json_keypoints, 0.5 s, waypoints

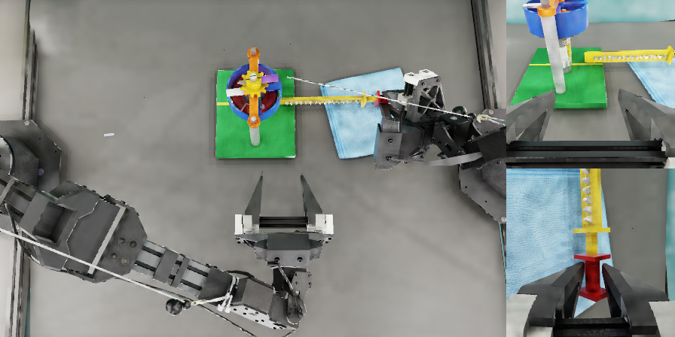R 122 -237 39, 64 42 -65, 71 0 70, 13. L -33 -44 87, 99 -1 -16, -1 -100 -2, 60. Camera -152 -14 805, 20 2 -98, -1 -100 -3
{"right": {"points": [45.3, -287.1, 116.5, 109.6, -237.0, 26.9, 133.4, -236.9, 50.2]}, "left": {"points": [-151.1, -43.4, 105.7, -33.0, -84.6, 86.4, -32.1, -4.3, 87.7]}}

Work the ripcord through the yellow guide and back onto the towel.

{"right": {"points": [44.7, -277.1, 116.6, 114.2, -226.8, 32.0, 128.5, -227.0, 46.0]}, "left": {"points": [-151.1, -43.3, 105.9, -33.0, -84.8, 86.6, -32.1, -4.0, 87.9]}}
